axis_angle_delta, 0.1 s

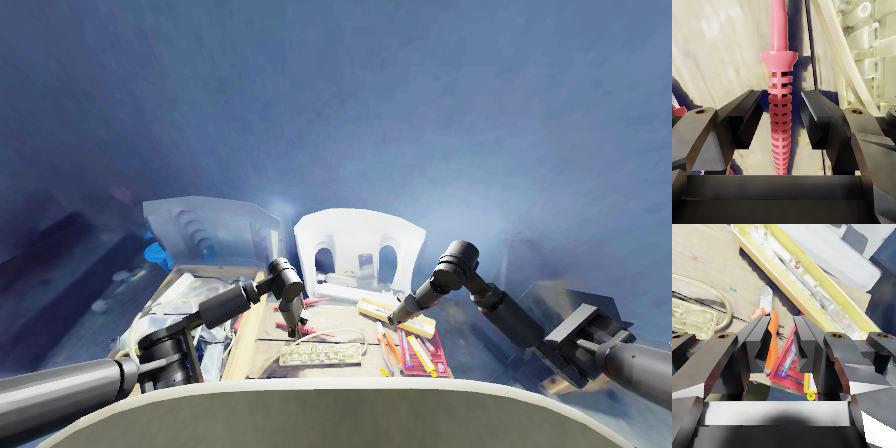R 459 -210 123, 21 8 -97, 34 -94 0, 21. L 486 125 19, -2 -7 -100, -97 26 0, 37. Base. Camera 115 -2 818, 78 -1 -63, -1 -100 0

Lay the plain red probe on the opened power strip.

right position: 0.0 0.0 0.0; gripper: 2.2
left position: 0.0 0.0 0.0; gripper: 3.3
base: 0.0 0.0 0.0
